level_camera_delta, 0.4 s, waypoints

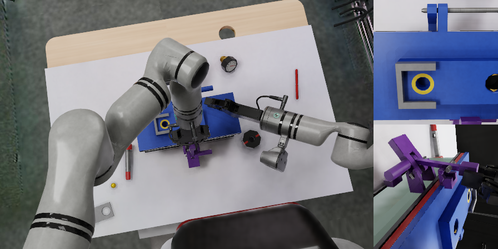R 61 837 205, -85 39 35, -40 -91 5, 19. L 11 850 108, 5 96 -27, 98 0 18, 16. Camera 984, 0 98 18, 100 0 0

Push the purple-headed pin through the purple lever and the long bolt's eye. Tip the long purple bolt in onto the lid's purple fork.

R500500500500500500499 L499502508501500500495
